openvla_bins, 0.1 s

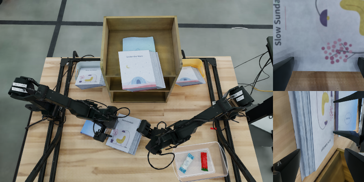R 29 205 917, -70 5 71, -61 -56 -56, 56. L -124 200 996, 47 51 71, -35 86 -38, 80. Camera 1029, -1 -41 -91

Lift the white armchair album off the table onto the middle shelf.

127 129 127 130 127 128 175 127 128 129 128 128 128 255
